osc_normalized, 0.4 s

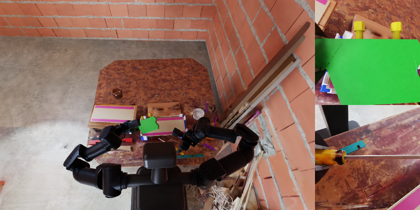R 226 -154 96, -18 39 -90, 84 -41 -35, 25. L 391 154 188, 43 -45 -79, -90 -28 -33, 40. Camera -90 4 1328, 49 -1 -87, -4 -100 -1

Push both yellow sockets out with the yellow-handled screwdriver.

[0.125, -0.190, -0.123, -0.309, -0.184, 0.218, 1.00, 0.000, 0.000, 0.000, 0.000, 0.000, 0.000, 1.00]
